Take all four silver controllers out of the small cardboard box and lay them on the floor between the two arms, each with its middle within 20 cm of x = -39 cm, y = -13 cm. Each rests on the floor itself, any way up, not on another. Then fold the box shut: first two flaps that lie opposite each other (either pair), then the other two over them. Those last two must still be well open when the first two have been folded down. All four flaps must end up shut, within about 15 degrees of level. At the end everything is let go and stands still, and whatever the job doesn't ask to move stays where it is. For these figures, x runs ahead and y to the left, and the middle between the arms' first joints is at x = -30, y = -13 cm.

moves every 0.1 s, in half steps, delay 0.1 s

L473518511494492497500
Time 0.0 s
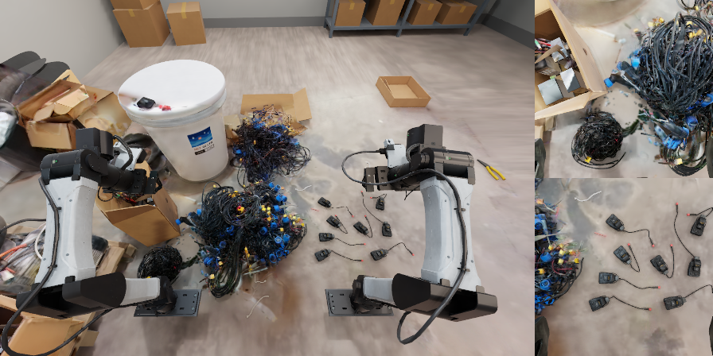C551 R586631348501587549600498500098 L402632349499588547600503497098

L448538521486484497500
L416554534482476494486
L401558543482472494486
L385562547482470494481
L376564552482468494487
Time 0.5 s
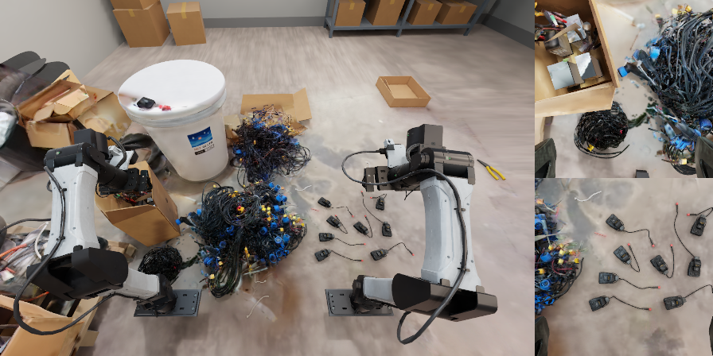C551 R586631348501587549600498500098 L389642354496594535599500512081

L373570550482466496482
L375578544482466496487
L402596517476470496488
L426612497475474494493
L463594468480484496500
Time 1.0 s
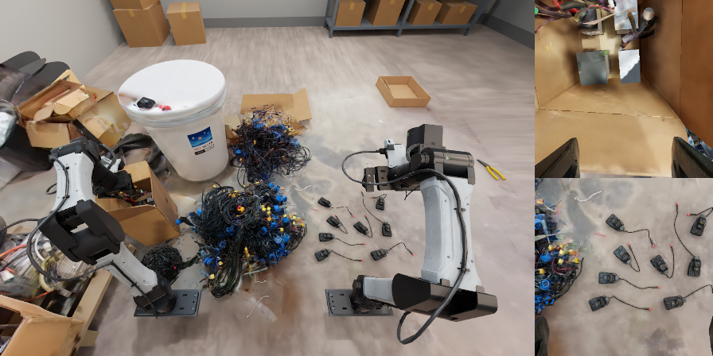C551 R586631348501587549600498500098 L366662361497599516594498533055

L489582447486490499500
L509552431492494501500
L517518423
L514492441505500507500
L508490463505502507500
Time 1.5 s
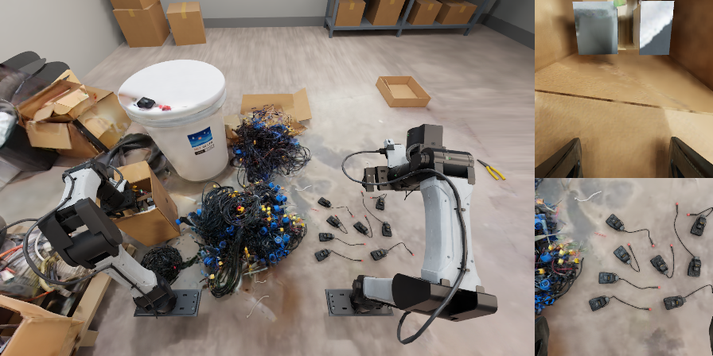C551 R586631348501587549600498500098 L367678349499600506592498538053

L502496482504502504500
L497498490
L494494495
L492492497
L492492497504500504500
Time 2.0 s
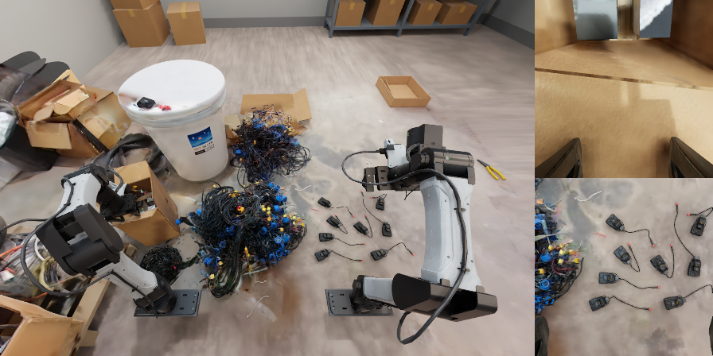C551 R586631348501587549600498500098 L368678346499600506593499538053

L494492497
L496494498
L498496500
hold
hold
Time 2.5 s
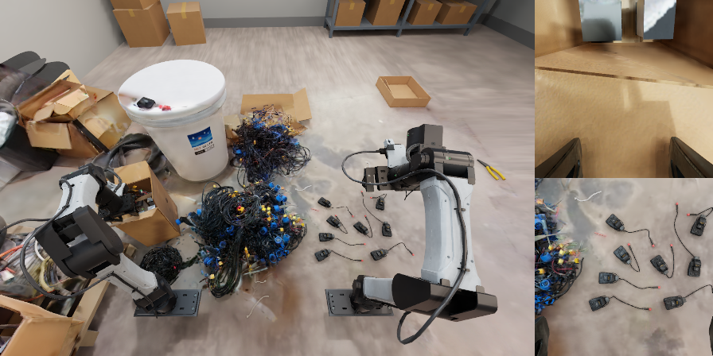C551 R586631348501587549600498500098 L367677346497600507593500537053

hold
L501508530498502496500
L502516558497506492500
L503528591491504487500
L512540606488504481500
L521562596488500479500
L524582583490496479500
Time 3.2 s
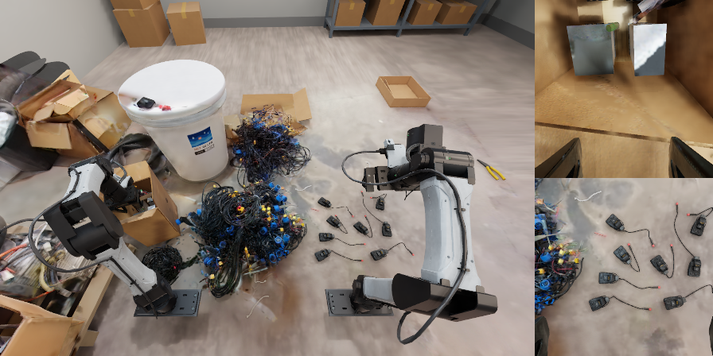C551 R586631348501587549600498500098 L365681359501600503594498534053

L525596549490494481500
L524602526491492485500
L514570521501494492500
L512546517503494494500
L515526515503496494500
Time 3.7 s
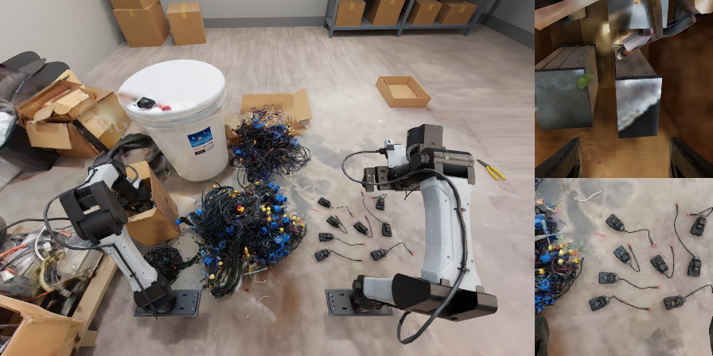C551 R586631348501587549600498500098 L366696366506600501593494536053

L517522510499496494500
L520522504497498492500
L520520504497498494500
L520520504497498492500
L520518504497498492500
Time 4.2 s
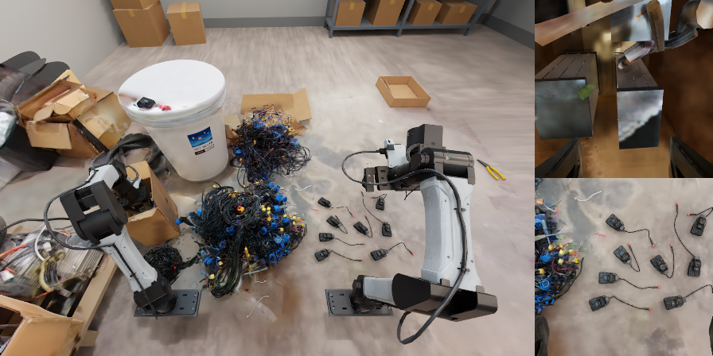C551 R586631348501587549600498500098 L366697367506600502593494537053

L516518504497498494500
L510514501
L506508501
hold
hold
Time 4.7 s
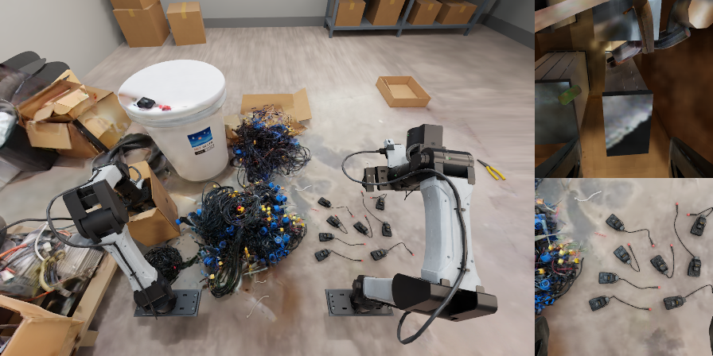C551 R586631348501587549600498500098 L368699368508600501592492538053

hold
hold
L505526494496502498500
L511552487492502495500
L513568489492502495500
L511566491494502497500
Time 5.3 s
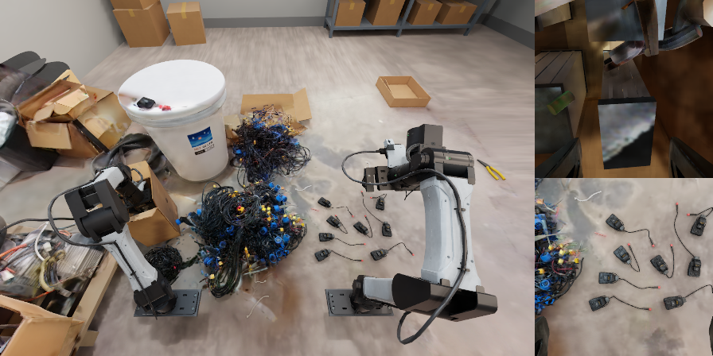C551 R586631348501587549600498500098 L369706367510599498592491538053

L502538504502500502500
L495514514508500505500
L493500511508500505500
L496498504
hold
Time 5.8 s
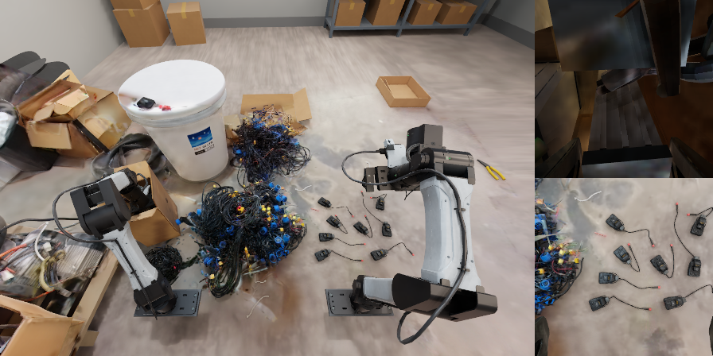C551 R586631348501587549600498500098 L369711368509600500592491538053

L498494502
L498494504
L498494504
L498494502
L498494500
L498494502
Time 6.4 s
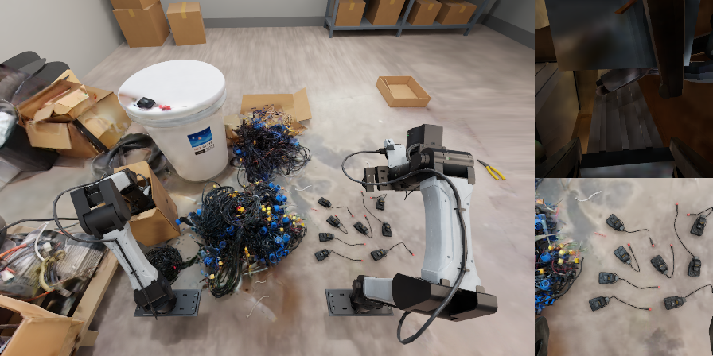C551 R586631348501587549600498500098 L369711368509600500592491538053

L498492502
L498492502
L498492502
L498492502
L493484507504500502465
L491474513508500505465
L486446517510500505484
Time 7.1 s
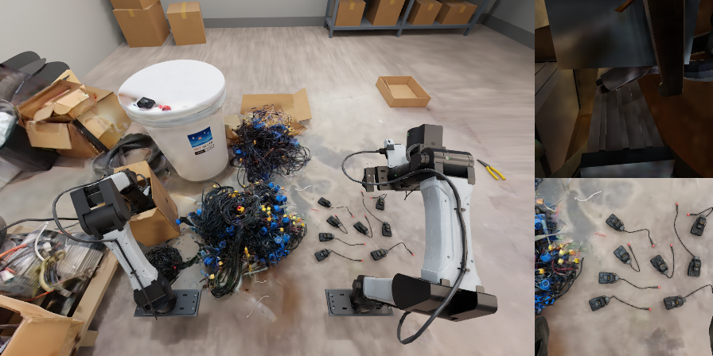C551 R586631348501587549600498500098 L369711368508600500592492538033

L486418521512500505487
L481372526513500507487
L475336534517500510487
L473314534519500514490
L473308528516500518490
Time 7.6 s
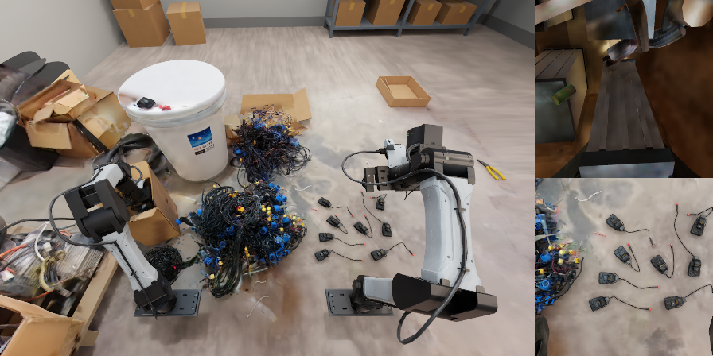C551 R586631348501587549600498500098 L368695369508600500592493538032

L476304522520500522490
L478298520527500529490
L488300519541500532490
L498300518551500533490
L503318512551498529490
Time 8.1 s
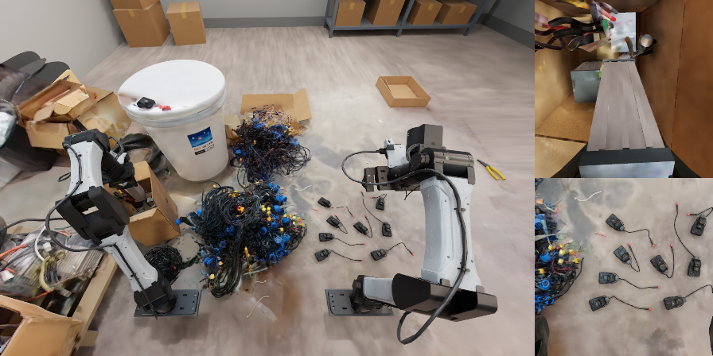C551 R586631348501587549600498500098 L366660373496599514593498536032

L505338509548498525490
L499394510533496517490
L493438509519496512490
L491468509511496507490
L491476505507496507490
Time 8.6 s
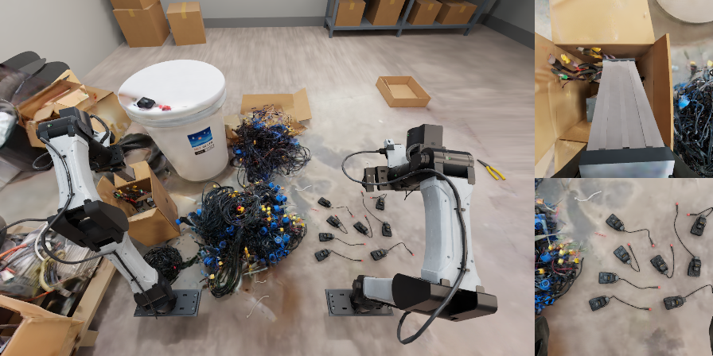C551 R586631348501587549600498500098 L367638375486593535593501536032

L491478505508496505490
L491478505508498505490
L491478505508498505490
L491478505508498505490
L493482505506498505490
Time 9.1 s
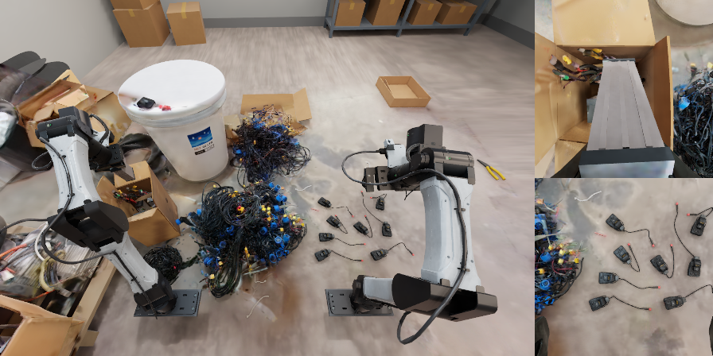C551 R586631348501587549600498500098 L367637375485592536593501537032

L494488503
L496496502
L496504502
L498508500
L500508502
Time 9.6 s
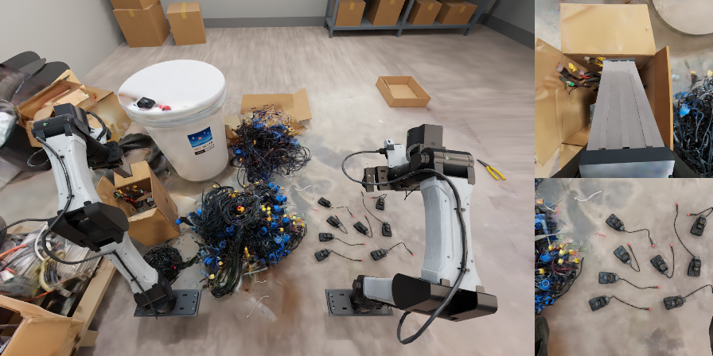C551 R586631348501587549600498500098 L366635375483591539593502538032

L500506502
L500506500
L500506500
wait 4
L536498497500508500490
L571492495500518500490
L615488493500528500490
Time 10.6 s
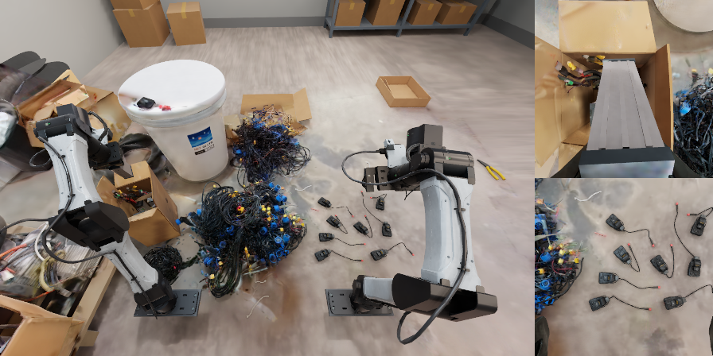C551 R586631348501587549600498500098 L368637376484592536593502536032

L640470489506534503490
L655468473508540503490
L658478461506542501490
L647500434502546500490
L637516417502548500490
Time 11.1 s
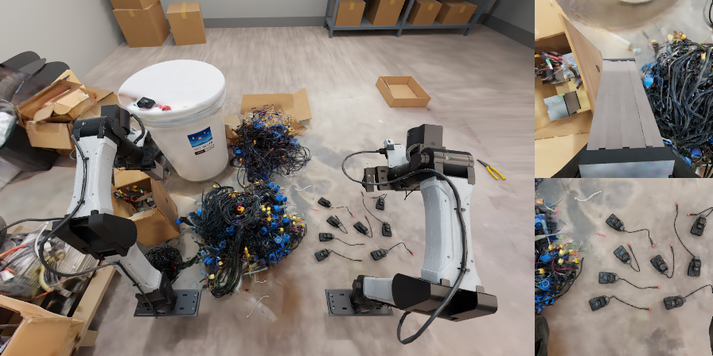C551 R586631348501587549600498500098 L399637372495593536600502509032

L628524400502550500490
L627526396502554500490
L625528395502556500490
L624532397500558498490
L622536397500558498490
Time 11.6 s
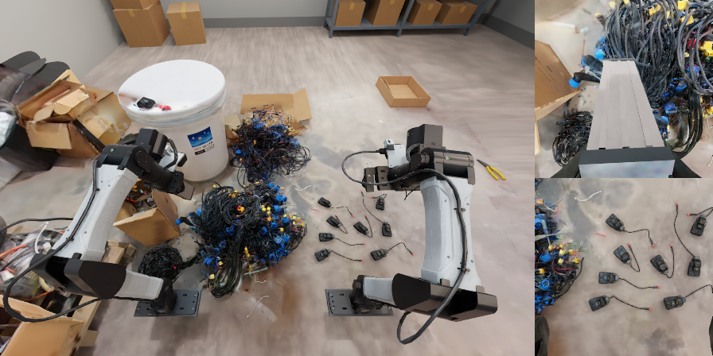C551 R586631348501587549600498500098 L426644352506594534596503474032

L620538397498556498490
L611544390496554500490
L601550385494548501490
L584558376491544505490
L569562372489542509490
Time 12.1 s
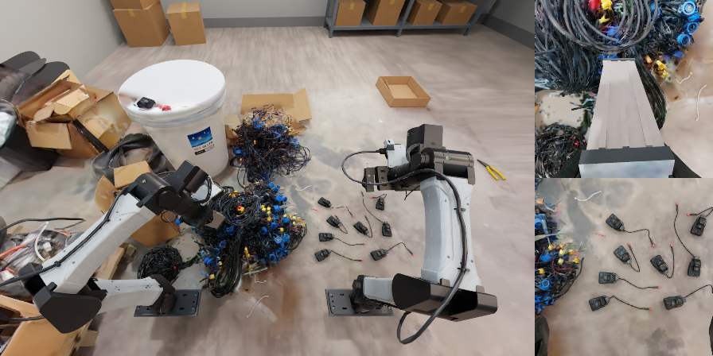C551 R586631348501587549600498500098 L452653329518595524576502435032

L547570368489538513490
L535576369488534517490
L513584367486530523490
L501590367485526527490
L488602374487520529490
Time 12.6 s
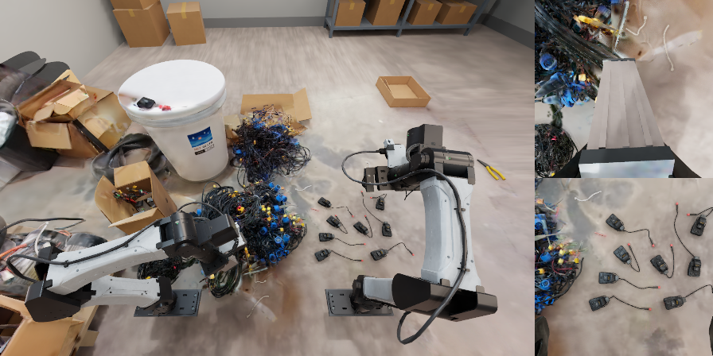C551 R586631348501587549600498500098 L462669299511599508549501413032

L485612380489516529490
L480630400489510527490
L476640413490506523490
L472652439492500519490
L468660459494496518490
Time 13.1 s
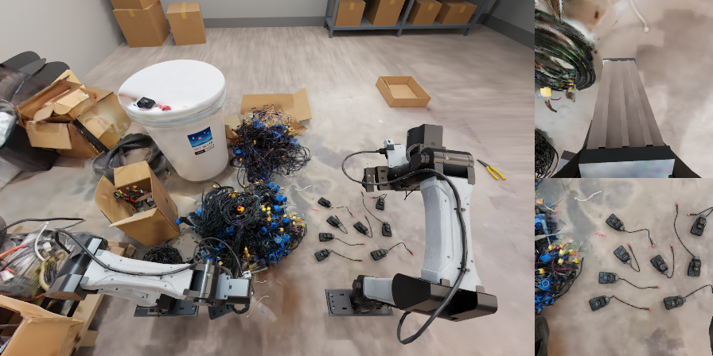C551 R586631348501587549600498500098 L463694277498600502534503406032

L470656477496494516490
L469650487497494514490
L473622493497496510490
L474596496497496508490
L489562493498498502490
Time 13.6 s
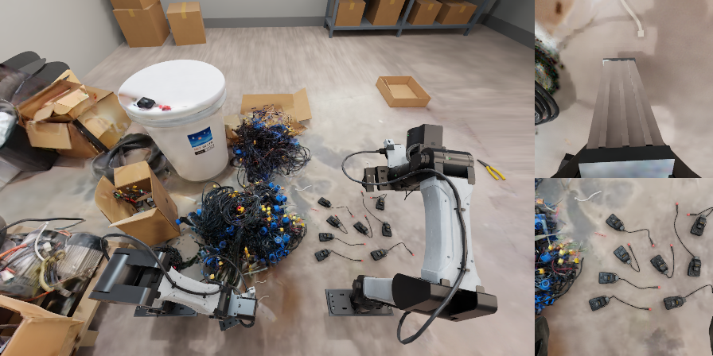C551 R586631348501587549600498500098 L464725273496600501537502407032

L505540492497498494490
L499522494
L484512496
L472510497497500508490
L474510498497500508490
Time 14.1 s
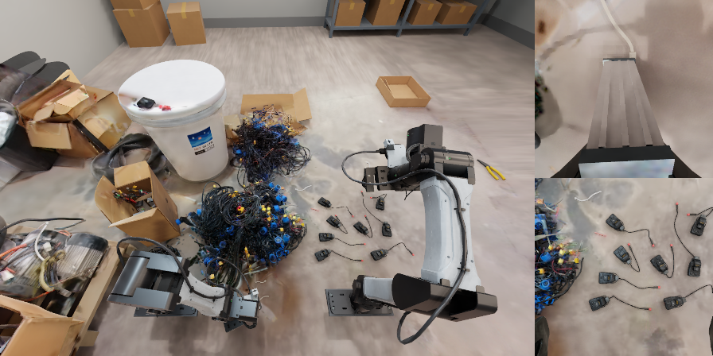C551 R586631348501587549600498500098 L468730272502600500538499407032

L474510498497500508490
L474510498497500508490
L478506498497500506490
L488504497
L496502498
L498500500
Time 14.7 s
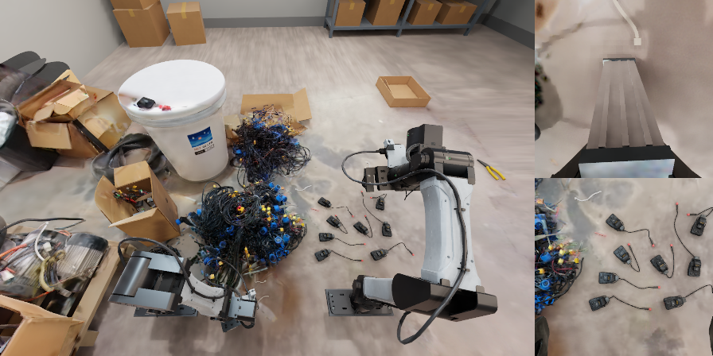C551 R586631348501587549600498500098 L465731272499600499538500407032

hold
hold
hold
L512490499501500494526
L522482498499500490526
